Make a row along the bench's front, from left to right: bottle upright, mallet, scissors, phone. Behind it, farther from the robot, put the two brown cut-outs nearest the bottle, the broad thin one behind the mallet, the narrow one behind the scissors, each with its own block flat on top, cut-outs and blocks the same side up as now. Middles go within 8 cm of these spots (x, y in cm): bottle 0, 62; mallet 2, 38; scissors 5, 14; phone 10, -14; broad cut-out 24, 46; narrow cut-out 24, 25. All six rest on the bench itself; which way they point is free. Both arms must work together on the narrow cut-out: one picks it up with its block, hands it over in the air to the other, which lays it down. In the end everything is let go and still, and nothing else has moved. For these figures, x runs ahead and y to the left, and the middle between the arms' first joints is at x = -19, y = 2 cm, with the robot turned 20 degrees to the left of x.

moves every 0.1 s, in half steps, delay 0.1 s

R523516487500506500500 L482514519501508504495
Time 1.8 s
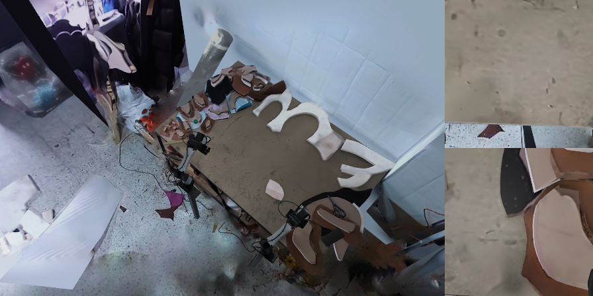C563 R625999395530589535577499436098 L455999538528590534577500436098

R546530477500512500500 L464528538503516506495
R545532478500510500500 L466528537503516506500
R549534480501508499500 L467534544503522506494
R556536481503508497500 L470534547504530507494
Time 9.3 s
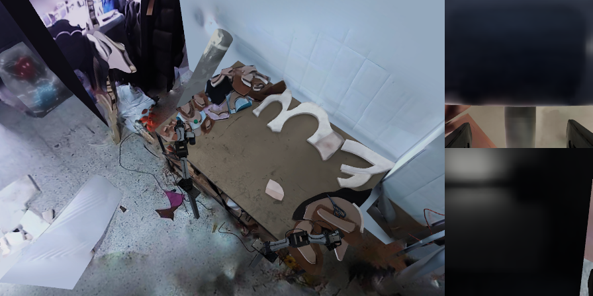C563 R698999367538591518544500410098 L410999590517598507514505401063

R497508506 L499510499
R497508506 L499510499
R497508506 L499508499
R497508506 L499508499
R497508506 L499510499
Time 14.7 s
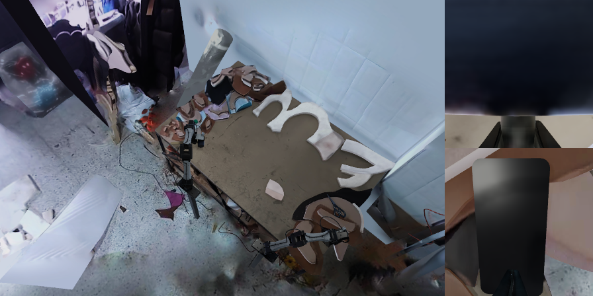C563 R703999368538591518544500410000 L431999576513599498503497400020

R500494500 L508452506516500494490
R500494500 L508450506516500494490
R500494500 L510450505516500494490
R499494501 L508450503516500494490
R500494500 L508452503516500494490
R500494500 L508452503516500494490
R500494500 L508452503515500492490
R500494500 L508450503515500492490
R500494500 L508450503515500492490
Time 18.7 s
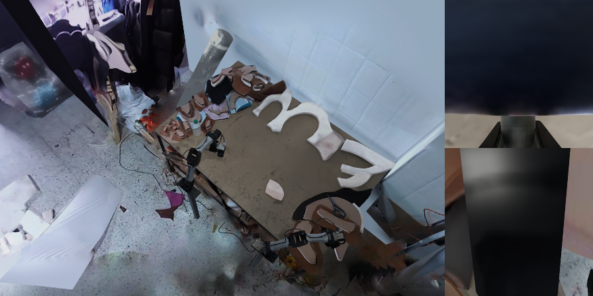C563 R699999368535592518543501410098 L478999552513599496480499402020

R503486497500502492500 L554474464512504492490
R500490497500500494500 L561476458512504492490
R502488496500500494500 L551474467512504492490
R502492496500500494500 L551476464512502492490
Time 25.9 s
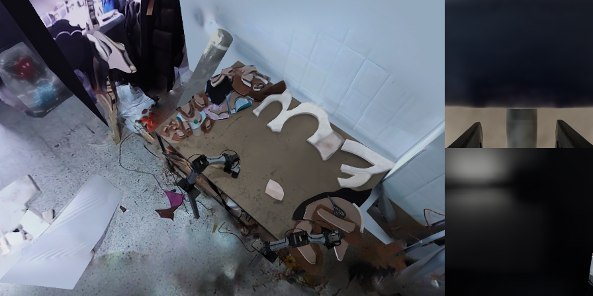C563 R698999367539590518542500409081 L509999514517599499466505406049

R515400502 L511416503
R521376502 L503414500
R524366503500500494490 L497418497
R517378501 L492430497497498506500
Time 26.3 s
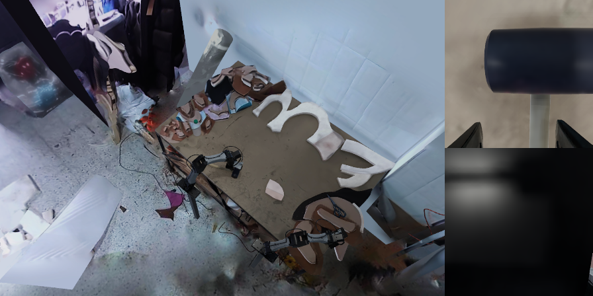C563 R701999368536591518542501409081 L514999516520598501466508406049

R508396500 L490442495497500508500
R494436500 L486472494495500510500
R492464500 L486492494495500510500
R492476500 L486514494495500510500
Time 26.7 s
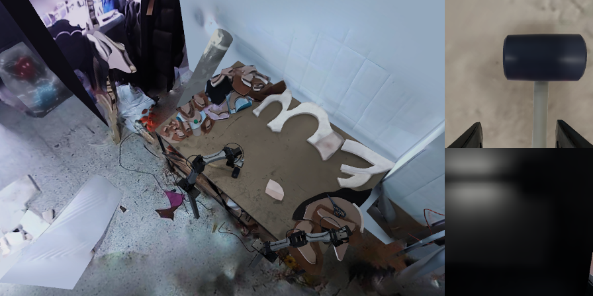C563 R703999368537591518542500409081 L515999517521598501466508406049

R500474500 L489518494495500510500
R507464502502500490490 L494516497497500506500
R511460501502500487490 L497516497
R511460501502500487490 L499514499
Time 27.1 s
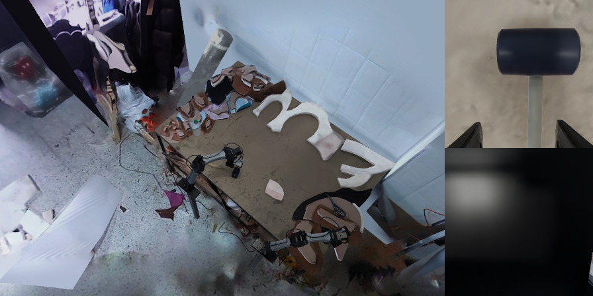C563 R701999367533593517542502409081 L513999516518598500466507406049

R511460501502500487490 L499516499
R513460502502500487490 L499514499
R511460503502500487490 L499514499
R511460503502500487490 L499514499
R511460501502500487490 L499514499
R511460501502500487490 L499514499
R511460503502500487490 L499514499
R511460503502500487490 L499514499
R511460503502500487490 L499512499
R511460501502500487490 L497508497
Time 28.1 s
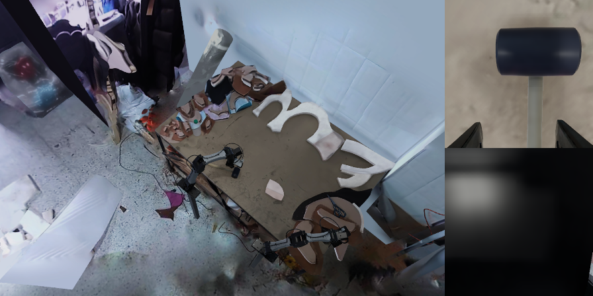C563 R701999367533593517542502409081 L513999516518598500466506406049

R511460501502500487490 L497506497
R511460501502500487490 L497506497
R511460503502500487490 L497506497
R511460503502500487490 L496506498
R511460503501500489490 L497506497
R510462502501500489490 L497506497
R511462501501500489490 L497506497
R510462499501500489490 L497504497
R510462499501500489490 L497504497
R511462501501500489490 L499504499
R510462502501500489490 L499504499
R510462502501500489490 L499504499
R510462499501500489490 L499504499
R510462499501500489490 L499504499
R510460499501500489490
R511462501501500489490
R511462501501500489490
R511462501501500489490
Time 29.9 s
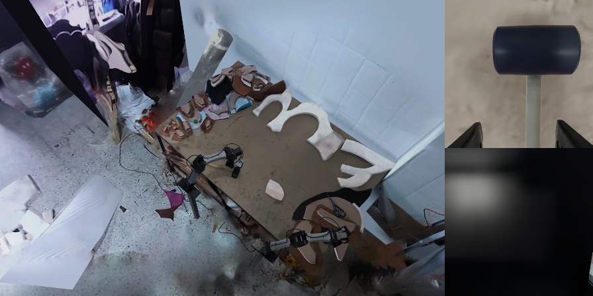C563 R701999368533593517542502409081 L513999516516599499465505406049

R511462501501500489490
R510462499501500489490
R510462499501500489490
R508466500502500490490
R507466502502500490490
R507466502502500490490
R482464519500498492490 L489492515497490494507
R456462535500494492490 L477484532498480489507
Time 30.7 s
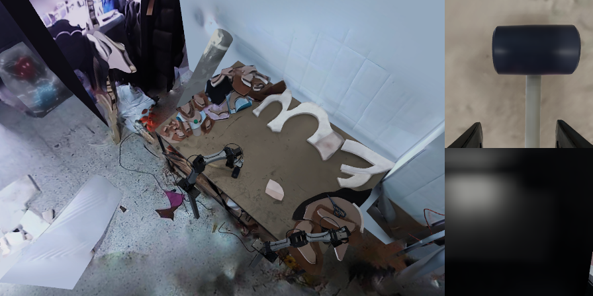C563 R702999368534592517542501409081 L513999516516599499465505406050

R453466535500496492490 L479480530498480489500
R444468546500494494490 L477462540501476480510
R445476547500494494490 L481444542503474473510
R434486546500494497490 L477442543501472472505
